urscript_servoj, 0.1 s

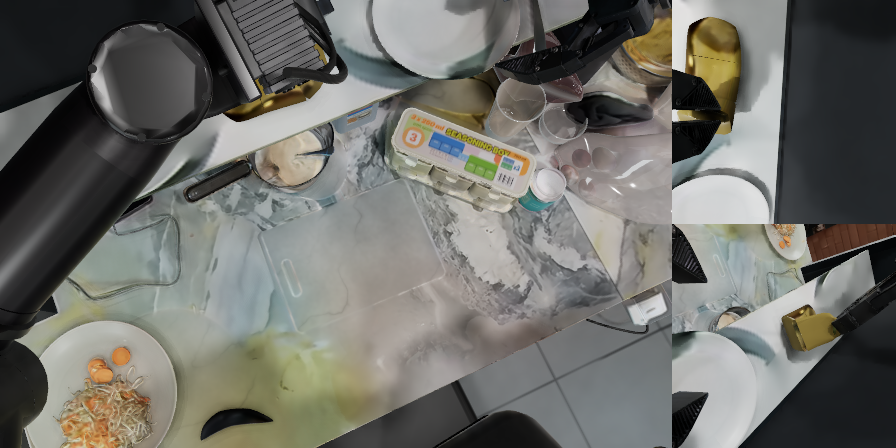R joints -50 -84 29 -108 -58 43 58, 474 -297 436, 36 68 -64, 88 -47 -1, 92. L joints -107 15 -86 -80 163 21 75, 563 -81 452, 46 -21 -86, -3 -98 22, 9. Camera 215 20 1021, 21 -10 -97, -41 -91 0
servoj([-0.8766, -1.4685, 0.4996, -1.8908, -1.0051, 0.7506, 1.0196]) # right
rq_move(27) # right
servoj([-1.8675, 0.2692, -1.4923, -1.3935, 2.8406, 0.3711, 1.3140]) # left
rq_move(233) # left

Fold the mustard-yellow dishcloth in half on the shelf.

rq_move(26) # right
servoj([-1.8684, 0.2708, -1.4912, -1.3960, 2.8381, 0.3685, 1.3123]) # left
rq_move(255) # left
